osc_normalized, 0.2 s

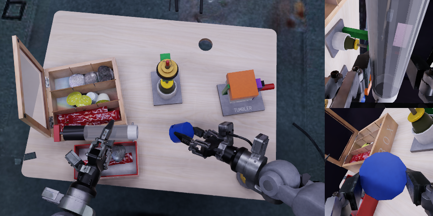R 412 -41 138, 43 83 -35, 55 -55 -63, 54. L 392 149 201, 95 -26 -15, 18 9 98, 40. Camera 169 -5 1165, 29 3 -96, 9 -100 0

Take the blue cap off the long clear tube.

[0.023, -0.069, -0.096, -0.227, -0.024, -0.001, 0.70, 0.000, 0.000, 0.000, 0.000, 0.000, 0.000, 1.00]
